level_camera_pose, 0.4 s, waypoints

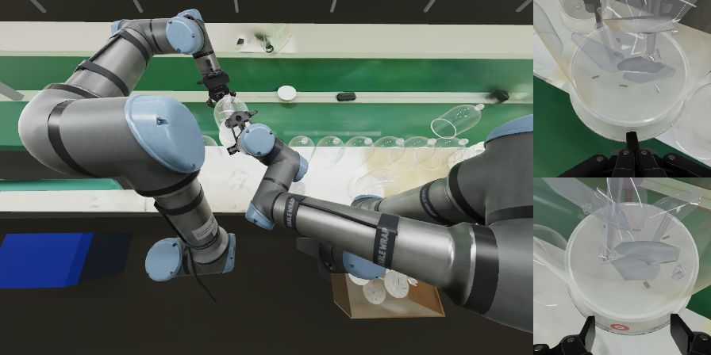R -91 587 350, -24 85 46, 89 -1 46, 76. L -163 577 488, 24 85 -46, -89 0 -46, 0. Camera 755, 1 94 33, 100 -1 0
R477647337476585546589499546076 L459644372524585454411500454000

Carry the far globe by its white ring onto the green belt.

R474645346472585545585500553075 L454643379528585455415500447000
